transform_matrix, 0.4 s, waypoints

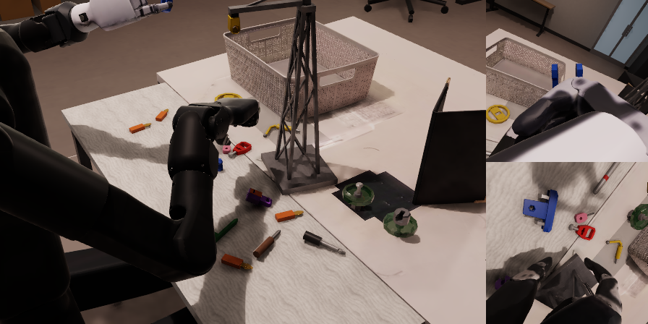R 466 53 96, 27 26 -93, 67 64 38, 42, tips 6 89 171, 8 151 180, -12 101 122, -23 102 121, -37 101 123. L 400 199 334, 97 -3 -25, 8 -91 42, 31, tips 29 107 163, 31 161 168, 30 111 106, 50 114 101, 65 118 97. Camera 47 -779 683, 39 72 -58, 88 -48 -1
right matrix: -0.689 0.672 0.271 0.466 0.725 0.638 0.261 0.053 0.003 0.376 -0.927 0.096; gripper: 0.042; thumb: 0.006 0.089 0.171; index: 0.008 0.151 0.180; middle: -0.012 0.101 0.122; ring: -0.023 0.102 0.121; little: -0.037 0.101 0.123
left matrix: 0.234 0.081 0.969 0.400 0.423 -0.906 -0.026 0.199 0.875 0.416 -0.247 0.334; gripper: 0.031; thumb: 0.029 0.107 0.163; index: 0.031 0.161 0.168; middle: 0.030 0.111 0.106; ring: 0.050 0.114 0.101; little: 0.065 0.118 0.097

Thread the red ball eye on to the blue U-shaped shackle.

right matrix: -0.783 0.351 0.513 0.464 0.505 0.841 0.196 0.087 -0.362 0.413 -0.836 0.086; gripper: 0.050; thumb: 0.006 0.090 0.171; index: 0.008 0.150 0.180
left matrix: 0.234 0.084 0.969 0.400 0.424 -0.905 -0.024 0.199 0.875 0.416 -0.247 0.334; gripper: 0.019; thumb: 0.029 0.106 0.163; index: 0.031 0.162 0.168
